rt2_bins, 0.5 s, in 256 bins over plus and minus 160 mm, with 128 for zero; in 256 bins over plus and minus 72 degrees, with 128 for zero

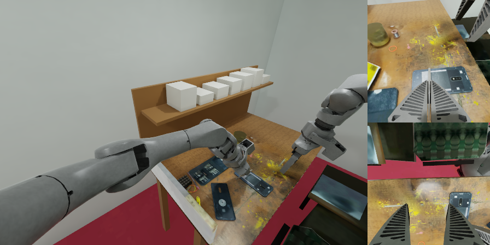R 544 -457 101, 14 10 -99, -59 81 0, 94. L 554 -273 47, 33 -52 -79, -86 -51 -3, 4. Base. Camera 46 27 618, 87 0 -50, 0 -100 0

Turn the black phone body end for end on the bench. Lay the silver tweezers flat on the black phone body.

0 129 127 129 128 127 128 52 127 113 123 128 128 128 255 128 128 128
